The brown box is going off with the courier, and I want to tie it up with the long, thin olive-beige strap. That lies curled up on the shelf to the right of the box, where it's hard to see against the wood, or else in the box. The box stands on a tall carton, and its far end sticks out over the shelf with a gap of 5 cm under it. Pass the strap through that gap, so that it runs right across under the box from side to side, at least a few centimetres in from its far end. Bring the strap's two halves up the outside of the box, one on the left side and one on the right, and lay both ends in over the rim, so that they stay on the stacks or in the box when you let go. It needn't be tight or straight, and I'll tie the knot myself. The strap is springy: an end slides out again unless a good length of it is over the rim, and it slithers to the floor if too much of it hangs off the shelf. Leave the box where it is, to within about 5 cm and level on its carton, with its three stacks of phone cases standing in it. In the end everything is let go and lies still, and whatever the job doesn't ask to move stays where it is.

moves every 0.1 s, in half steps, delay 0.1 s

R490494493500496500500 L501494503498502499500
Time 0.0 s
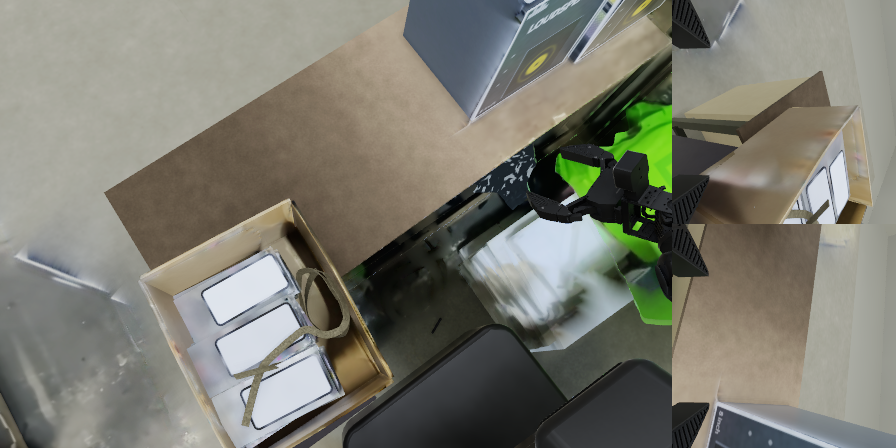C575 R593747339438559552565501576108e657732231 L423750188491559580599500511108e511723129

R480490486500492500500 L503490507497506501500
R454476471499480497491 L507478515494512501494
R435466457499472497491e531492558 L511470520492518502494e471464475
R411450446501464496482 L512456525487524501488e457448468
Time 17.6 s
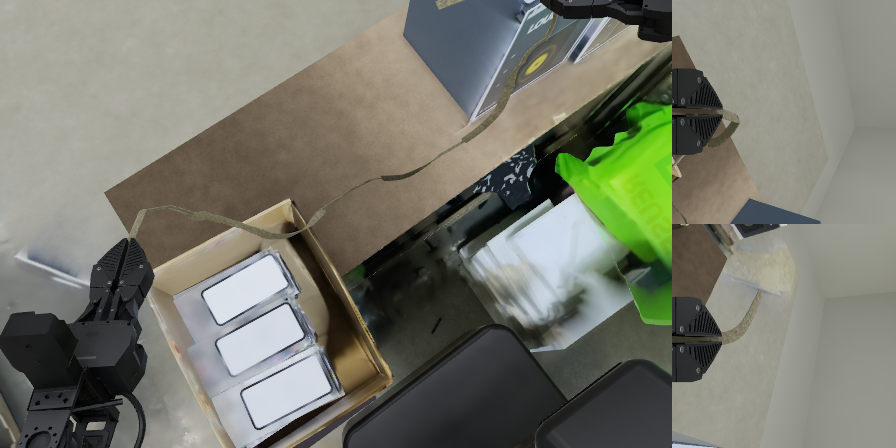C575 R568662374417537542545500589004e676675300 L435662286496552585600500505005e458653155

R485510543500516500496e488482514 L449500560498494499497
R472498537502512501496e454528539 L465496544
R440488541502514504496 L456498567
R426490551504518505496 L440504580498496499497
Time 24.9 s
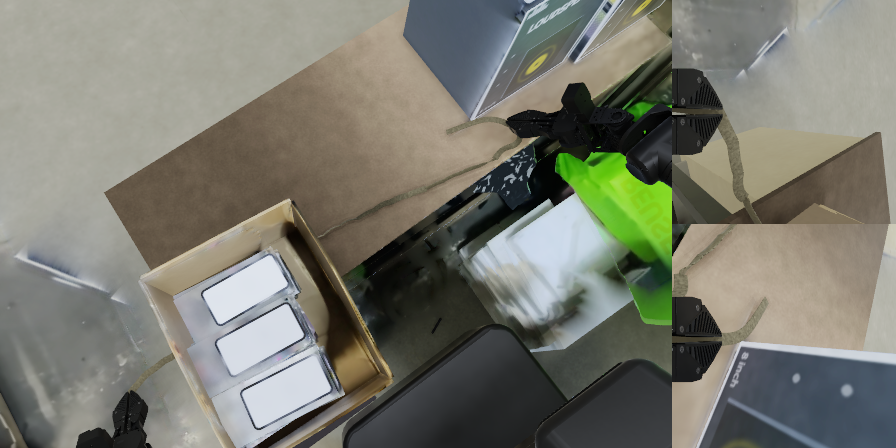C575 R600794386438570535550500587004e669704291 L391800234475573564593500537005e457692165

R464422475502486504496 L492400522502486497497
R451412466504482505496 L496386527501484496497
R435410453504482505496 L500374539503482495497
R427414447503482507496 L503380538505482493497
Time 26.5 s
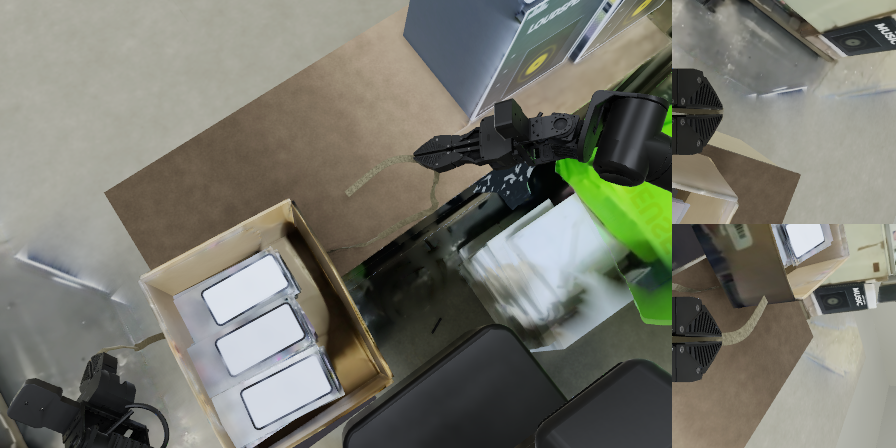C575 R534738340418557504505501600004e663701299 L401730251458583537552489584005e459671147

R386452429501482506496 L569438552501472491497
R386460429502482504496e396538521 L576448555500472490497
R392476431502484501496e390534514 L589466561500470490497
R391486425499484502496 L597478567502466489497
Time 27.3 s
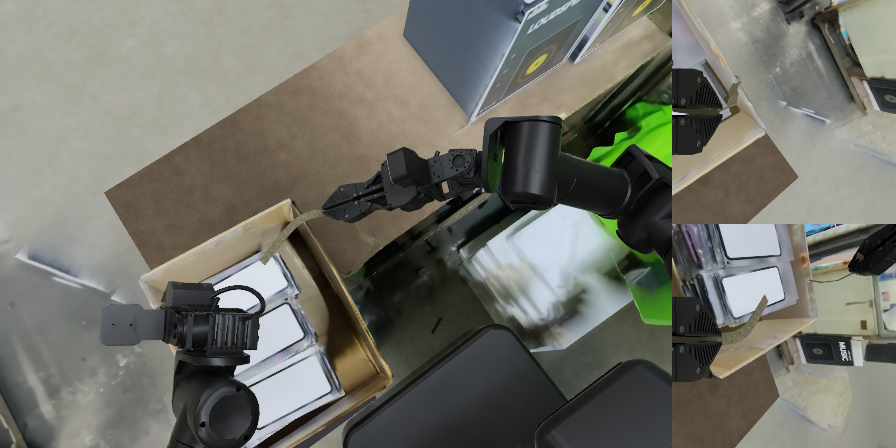C575 R492733313419557487484500599004e624711305 L435719274457589517504483598005e453664176

R434546452502492489496 L586588545497478491497e512488623
R444548459502492489496e431506484 L569588538498482496497
R457544470502494489496 L551590525498486496497
R465542473501496488496 L545586523498492496497
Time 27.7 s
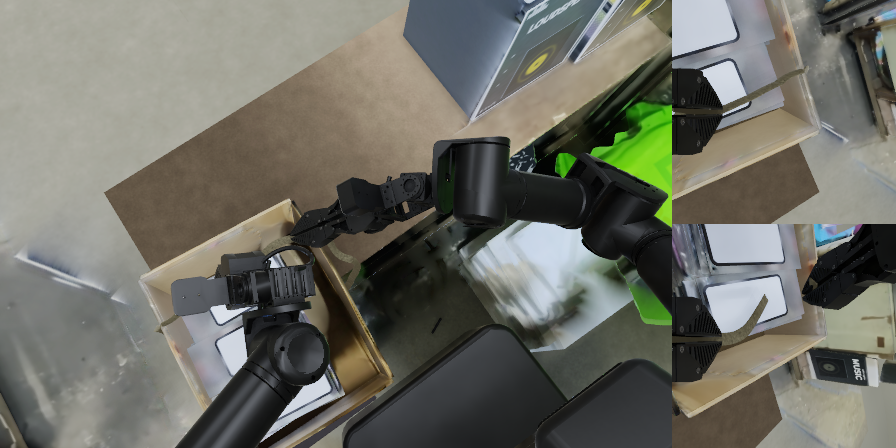C575 R479741304424562483478500598004e610712303 L451735283460591510488484598005e455664198

R477532484501500491496 L527566514499494497497e518512549
R485522490502500494496 L519552511e514504536
R491516499 L505530506
R494510501501500496496 L505522503
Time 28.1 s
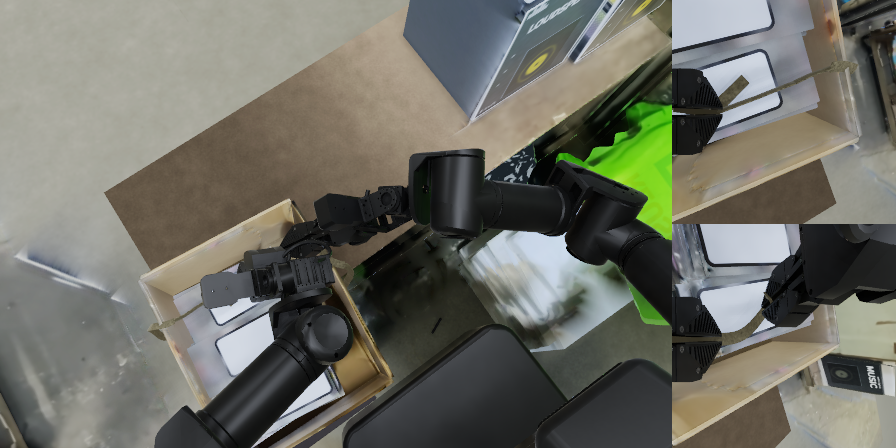C575 R475747300427566482477500597004e603711301 L457747287461592509484484597005e458668208

R497504501 L503512499
L500506500
hold
hold
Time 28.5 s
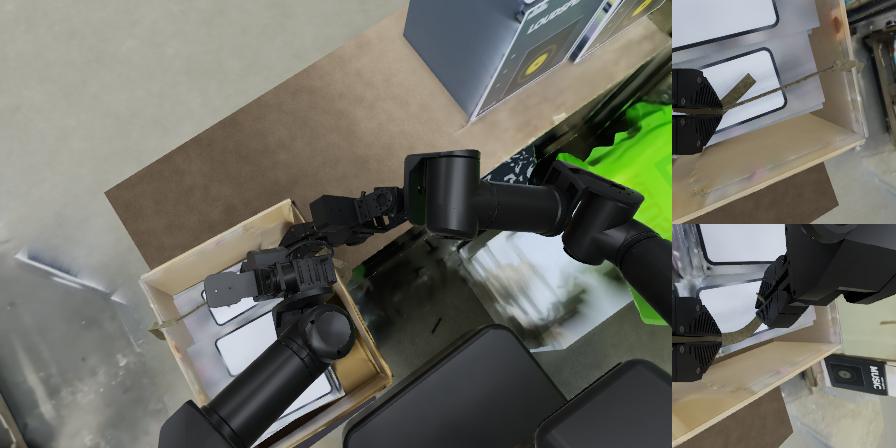C575 R474748300428567482477501597004e602711301 L457749287461592509484484597005e458668209

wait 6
R501496506 L494494498
R502492511501498503496 L486488495
R503482524499496504496 L468476490499502502497
R507476536499494504496 L457466485
R506464548500492507496 L442456482501504503497
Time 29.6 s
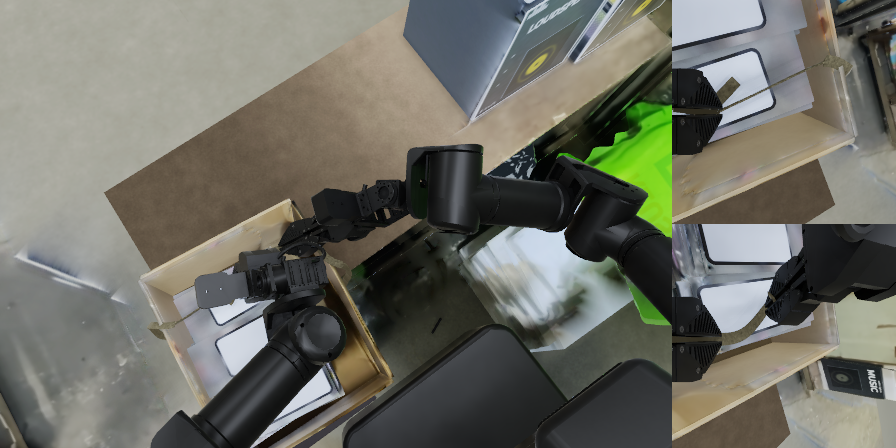C575 R475746302428566480474501597004e603709303 L453747285461592508486485598005e457667205

R506460555502492508496 L436450480499506504497
R508460562500492507496 L439452482501506506497
R508458562500492507496 L444456486502504504497
R508458566501494506496 L453466487501506503497
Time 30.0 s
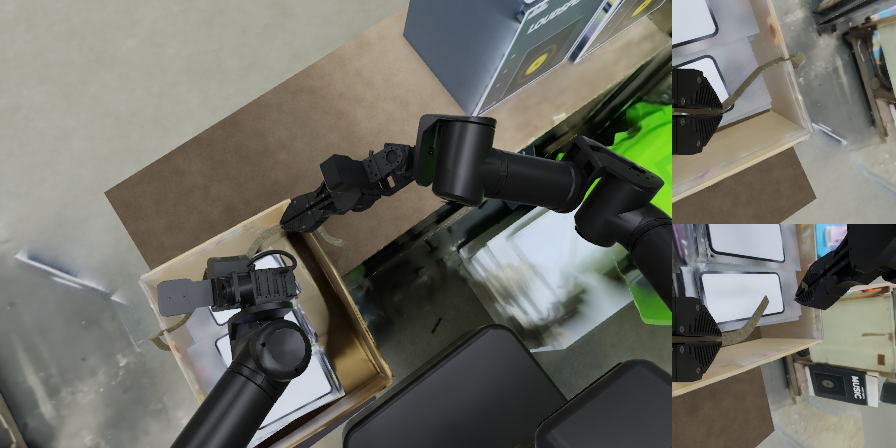C575 R476738311426562474467501594004e606704307 L442739282460591510490485598005e454663195

R509458564501494503496 L461468490501506503497
R508456566501494503496 L465472491501506503497
R507454568501496503496 L467472492501508503497
R506460562501496503496 L470476494501506503497e500482476
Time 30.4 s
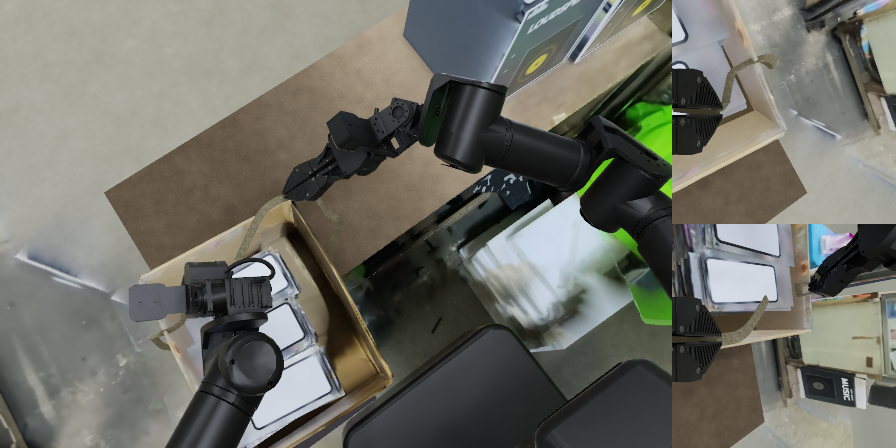C575 R477731321426560469462501593004e606698311 L435734280459591511495486599005e453661188

R506464555 L473478493501504503497e501482481
R503476538501498503496 L482484495
R501482523 L486488495500502500497
R500494510 L494494498
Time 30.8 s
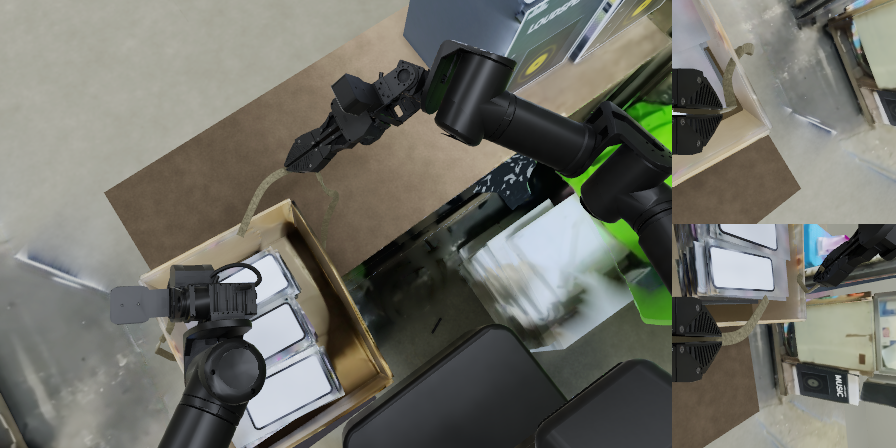C575 R479724332426559467460500592004e604692313 L430730278458590512499486599005e453658184

R499496504 L496496499
hold
hold
hold
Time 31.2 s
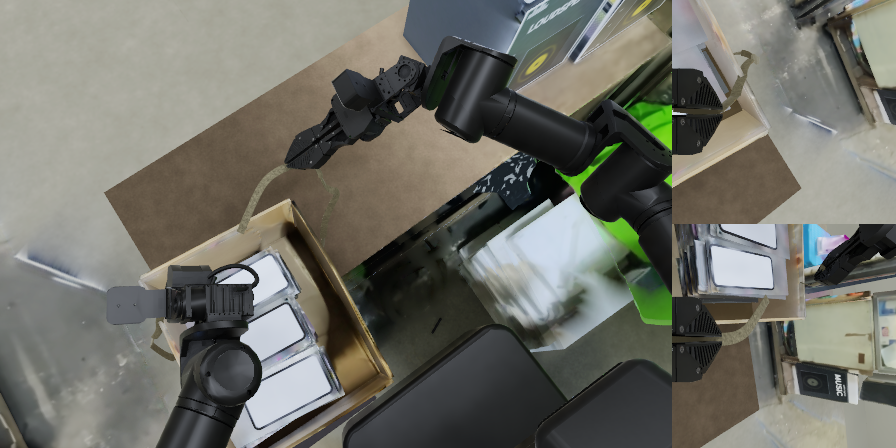C575 R479723333426559467460500592004e604691313 L430730278459590513499486599005e453658184

hold
hold
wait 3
R497506493500498500496 L503492502
R495512487500496500496 L508484503502498501497
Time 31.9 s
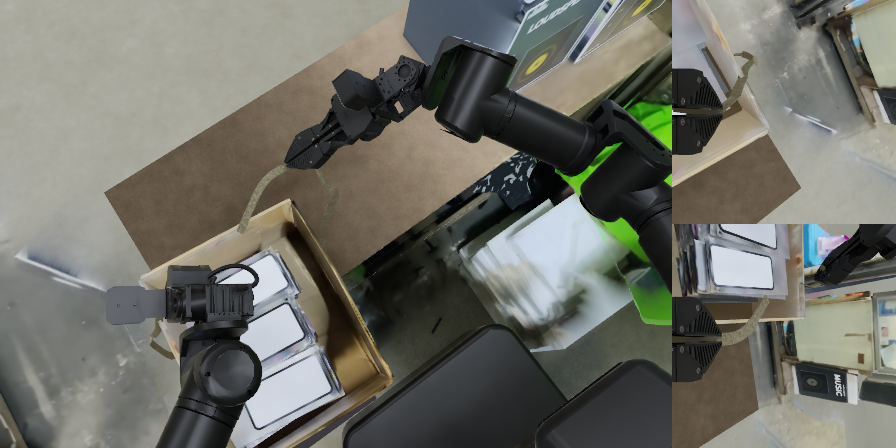C575 R479723333426559467460500591004e603691313 L430729278459590513499486599005e453658184

R489528470501492498496 L520466509503494499497
R485540458499488497496 L533454513501494498497
R479552446501486496496 L544454521501492498497
R477556445501486496496 L553466525501490498497
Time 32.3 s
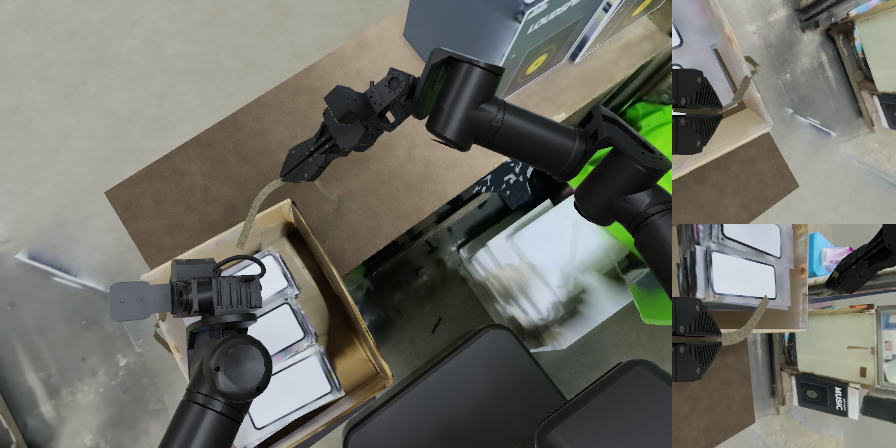C575 R476728327428559463454499589004e601693311 L434723280459590511494485599005e454656187

R478554444501488496496 L566498528502492497497
R482550449502490494496 L570524529502494497497
R483544457503492495496 L572554526498494496497
R484538463503492495496 L571566527498494496497
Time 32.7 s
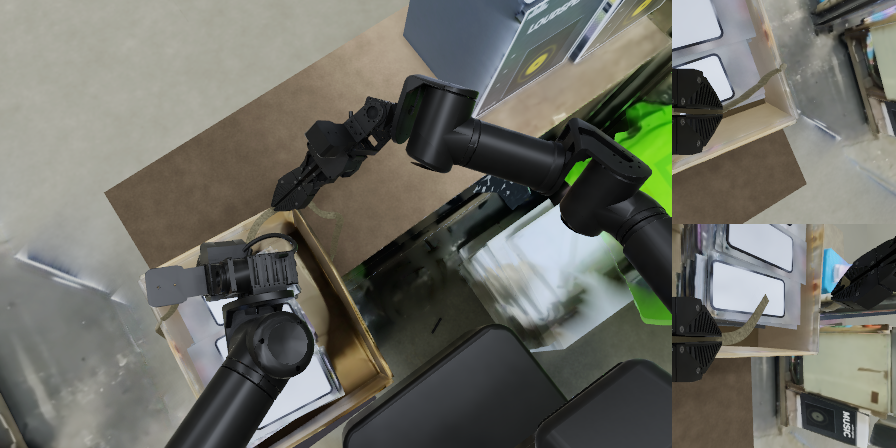C575 R472737317434562458447499585004e596695308 L446723285460591510487484598005e456655197

R489536470502496494496 L558574521
R489530473502496494496 L546572517497498498497
R493526483503498495496 L532570510
R494522488503500495496 L524570507
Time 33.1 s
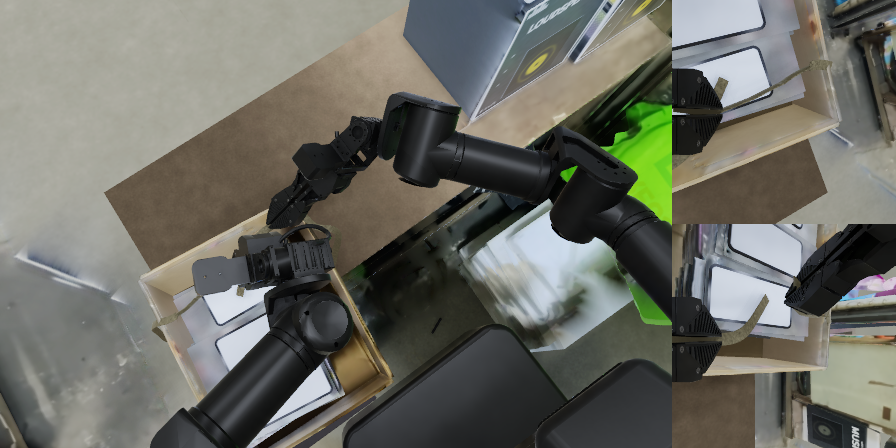C575 R469744311437565457443500582004e592696306 L457737290461592508484485598005e459660209

R495516494 L514562500
R496514495502500497496 L512552501
R498512499 L507534500
R499508497 L506524502
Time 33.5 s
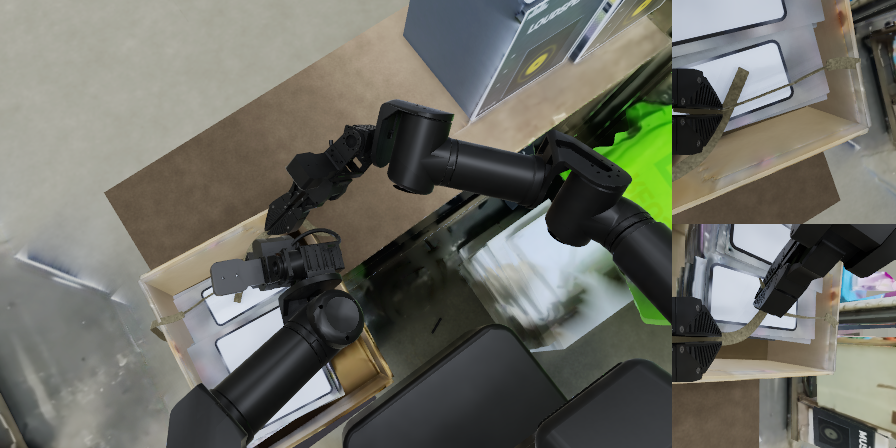C575 R468747309439567458443500582004e590696305 L460748290461592507484485598005e460666214

Re499490504 L502510501
Re499490504 L500504500
R501500506
R499500504
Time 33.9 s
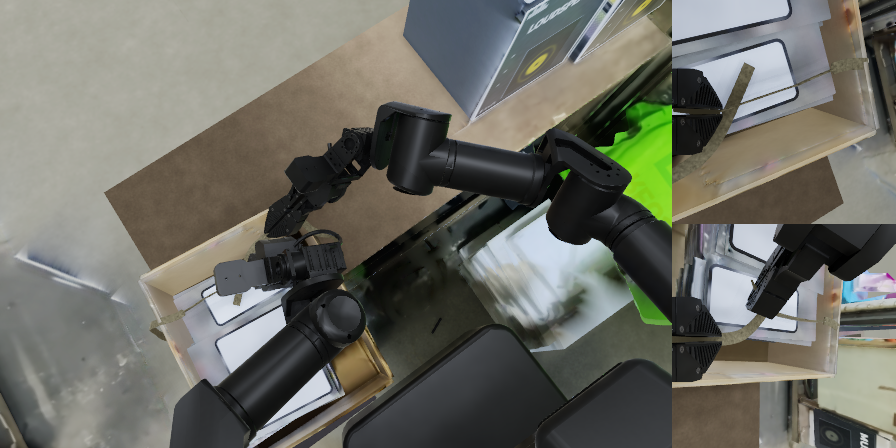C575 R468747308439568458443500582004e590695305 L460750290461592507484486598005e461667215

hold
hold
hold
R500500500501500498514
hold
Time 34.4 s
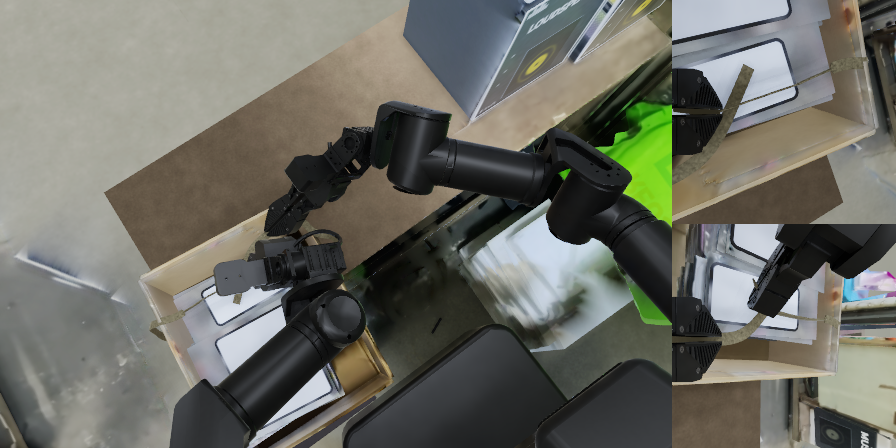C575 R468747309439568459443499582005e590695305 L460749290461592507484485598005e461667215

R500498500500500500509
hold
R500496500500500500514
R502494501500500500514
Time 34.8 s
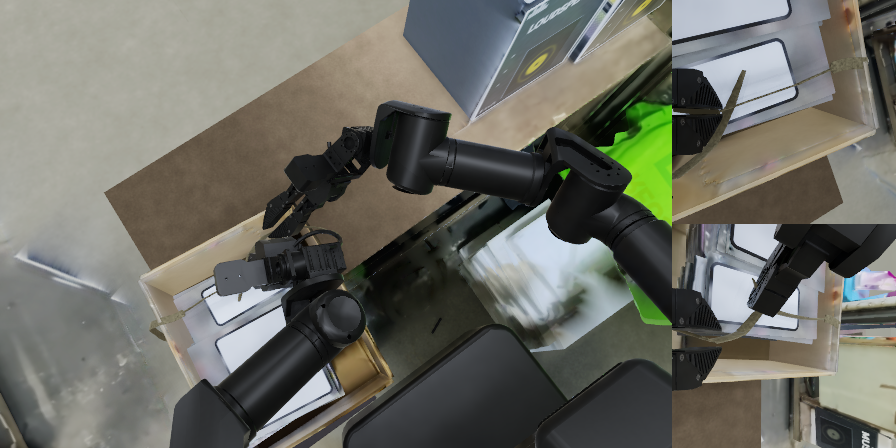C575 R468747309439568459443499582016e590695306 L460749290461592507484485598005e461667215

R507478505500500500516
R513464509500500500509
R520444516500502500505
R527436521
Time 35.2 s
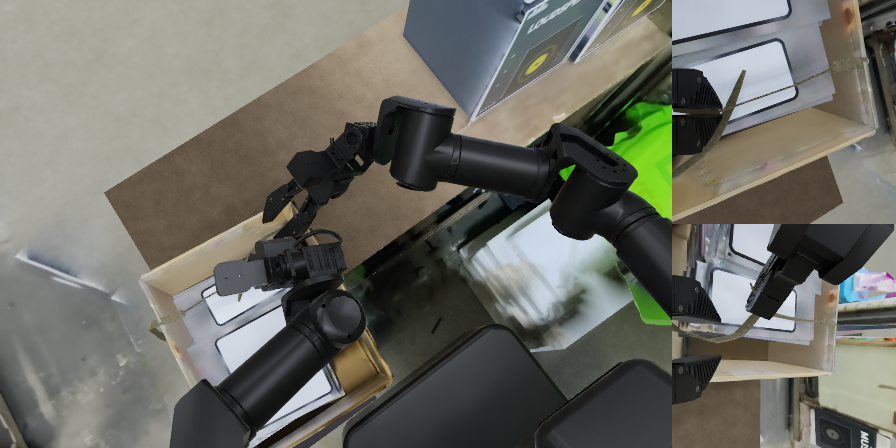C575 R470743310440568459443500582032e592693307 L460750290461592507484485598005e461667215

R544430531501510503500
R560432536499518504500
R583438545498528503500
R596444547498532503500
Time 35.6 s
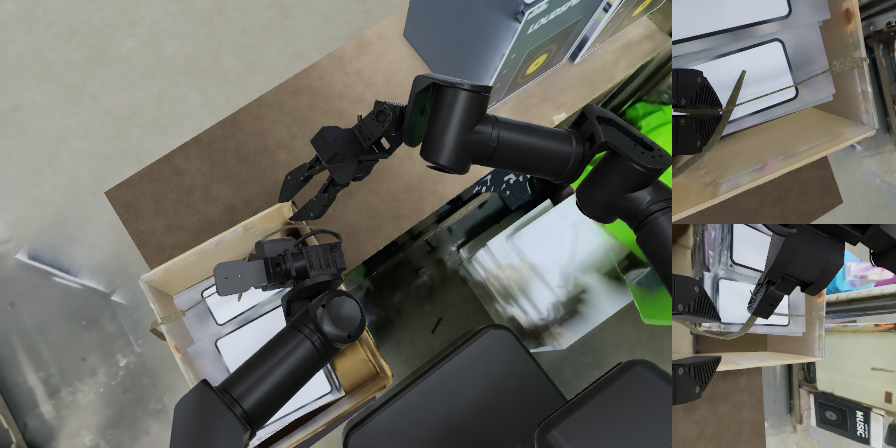C575 R480730316435567464452500588033e604691312 L460750290461592507484485598005e461667215

R597448545499532504500
R591452544499530504500
R566466528498520503500
R544476521498514503500
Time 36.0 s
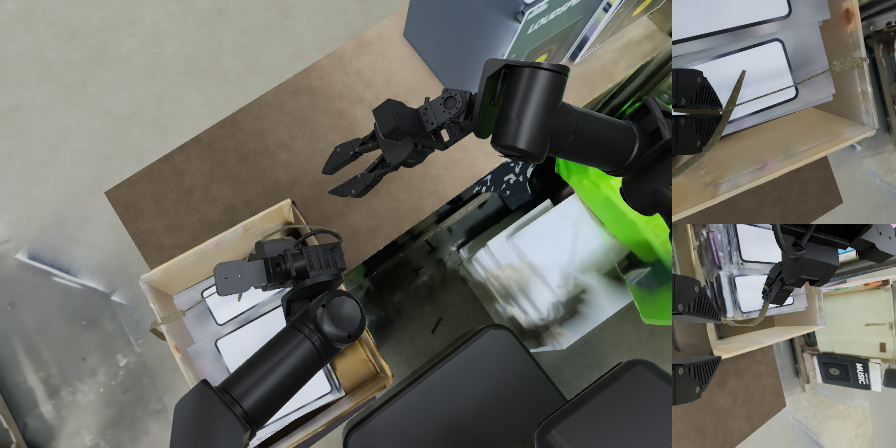C575 R497721325428566479472500596033e621693315 L460750290461592507484485598005e461667215

R522490508499506502500
R508498506
hold
hold
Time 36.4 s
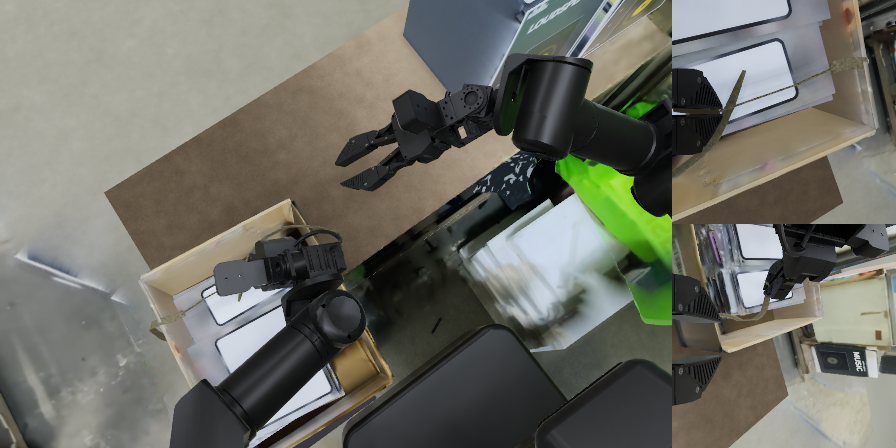C575 R501719326426565481476501597033e626694315 L460750290461592507484485598005e461667215

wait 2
L500500500500500500514
hold
L500500500500500500507
hold
L503494499500500500510
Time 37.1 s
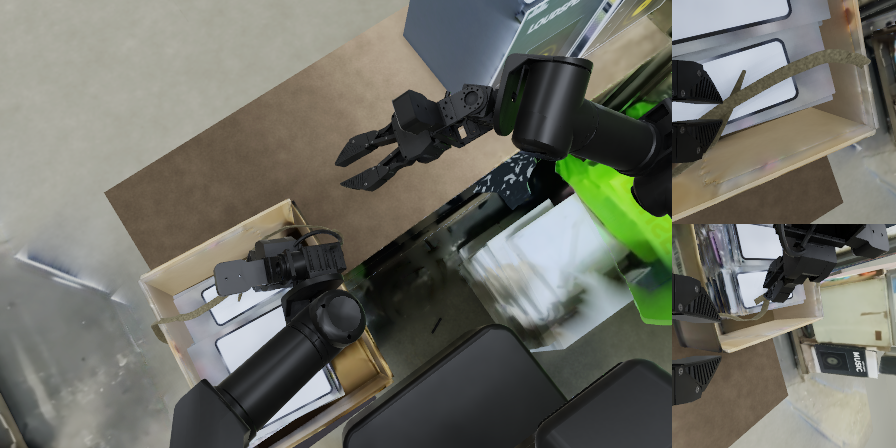C575 R501719326426565481476501597033e626694315 L460750290461592507484485598015e461667215

L503490499500500500511
L504474501503500499512
L507460500503500499507
L510440500
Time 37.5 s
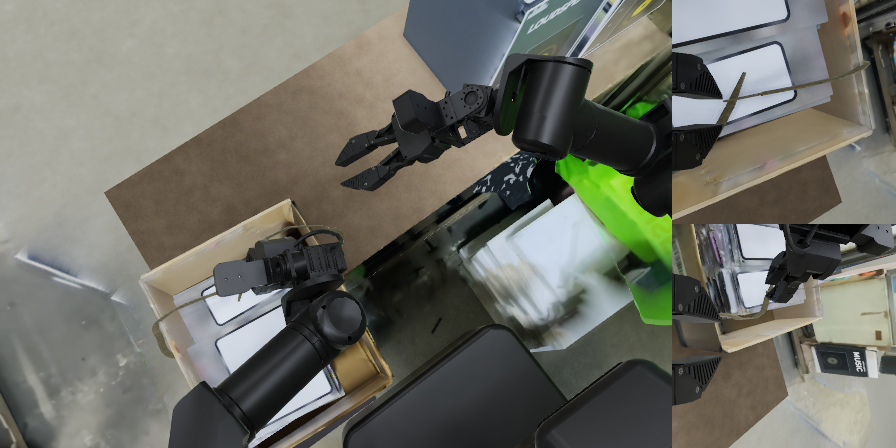C575 R501719326426565481476501597033e626694315 L461747290461592507484485598026e460665214

L512430496500502500500
L506426480499514504500
L501430464500524507500
L491434436501536513500
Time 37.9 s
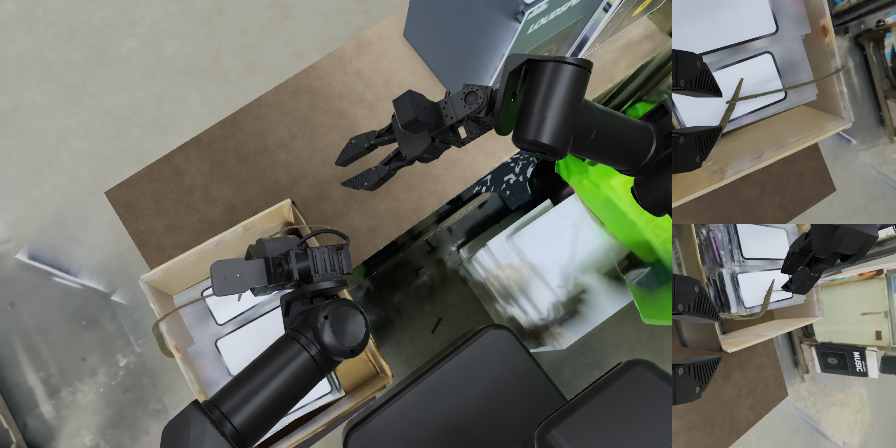C575 R501719326426565481476501597033e626694315 L462734287460591510490485598028e459658207

L485436419500548517500
L480444406498554518500
L475446403499554519500e497504296
L464454400501554520500e522570277
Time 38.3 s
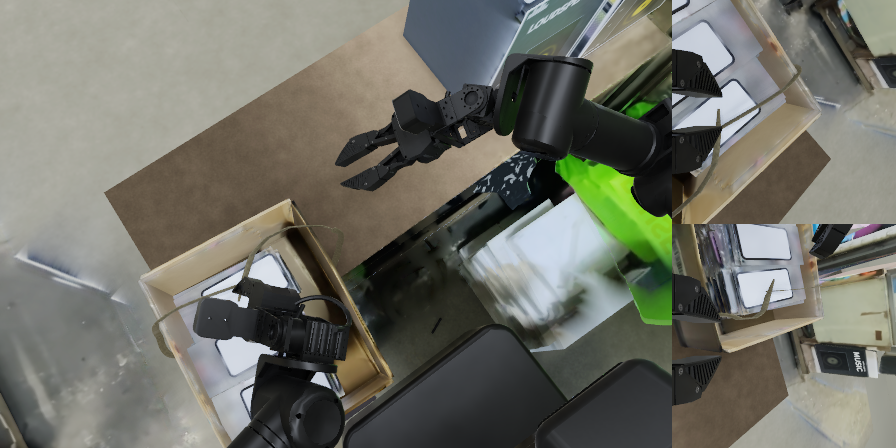C575 R501719326426565481476501597033e626694315 L458722271455586524526487596028e454655178

L456458402502554518500
L445466397504556519500e582708321
L434462389506562523500e603702357
L427464384507562525500e603664393
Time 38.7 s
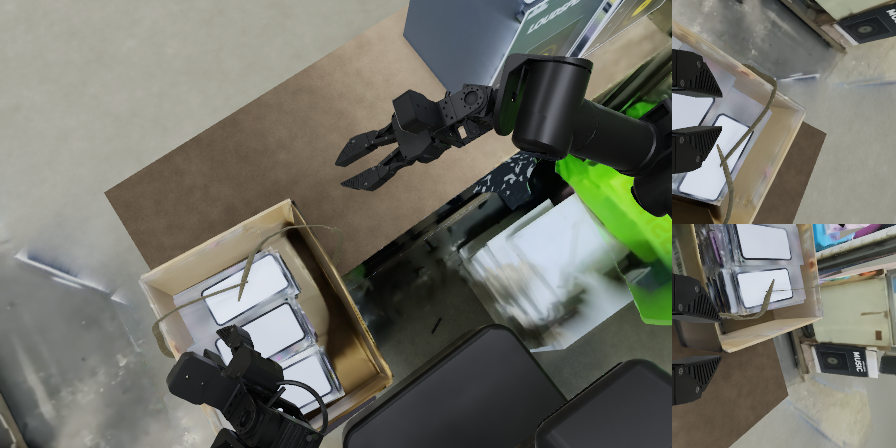C575 R501719326426565481476501597033e626694315 L452716255457582538557492582028e461674145

L421466375505560525500e591630424
L432476387504548519500e570590451
L445484406503534514500e546560471
L467490443502516508500e524530487
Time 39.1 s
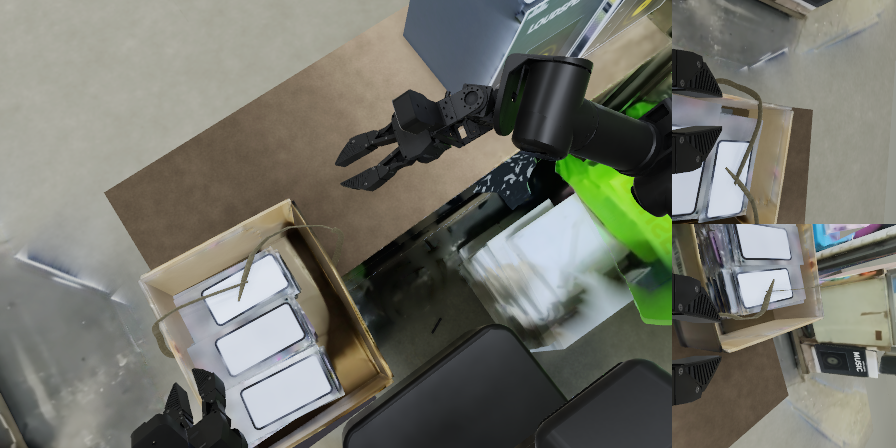C575 R501719326426565481476501597033e626694315 L442712240463576554581498559028e472692133

L487490484
L499494502
L499496502
L502496501
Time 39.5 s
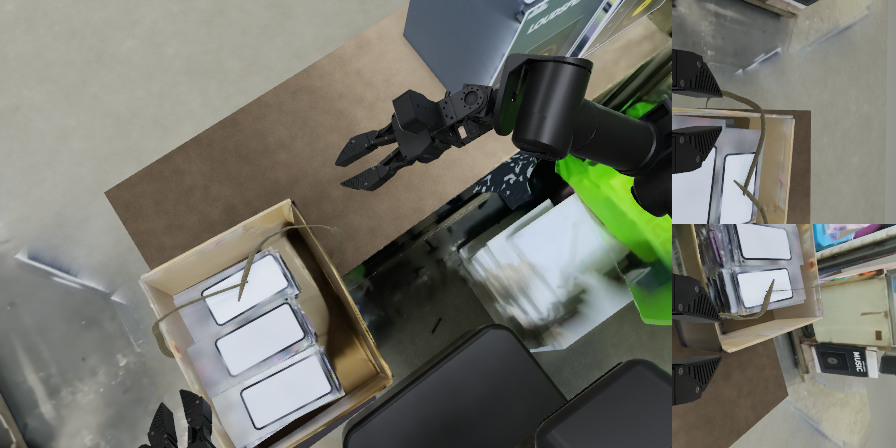C575 R501719326426565481476501597033e626694315 L439711236463575555583499556028e475696132

L502496501
hold
hold
hold
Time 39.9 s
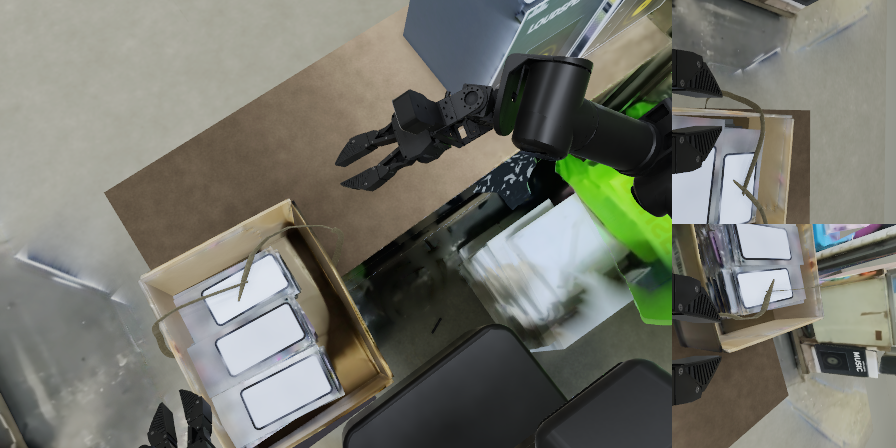C575 R501719326426565481476501597033e626694315 L439711236463574556583499556028e475696132

hold
hold
hold
hold
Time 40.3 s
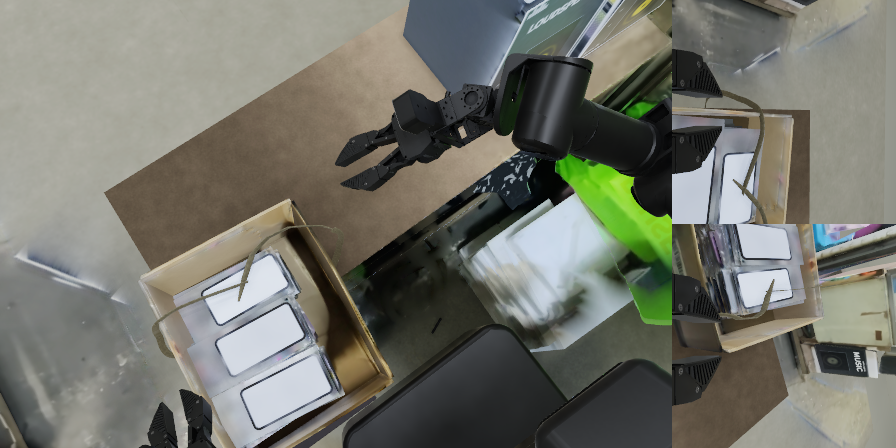C575 R501719326426565481476501597033e626694315 L439710236463574556583499556028e475696132

hold
hold
hold
hold
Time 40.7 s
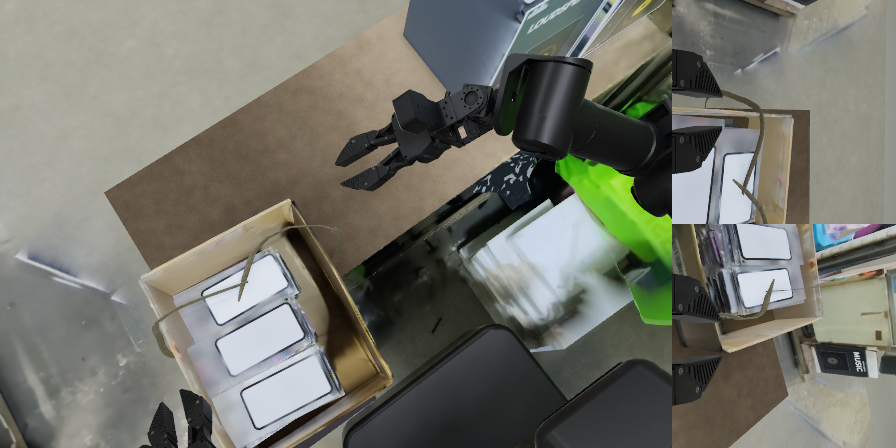C575 R501719326426565481476501597033e626694315 L439710236463574556583499556028e475695132

done
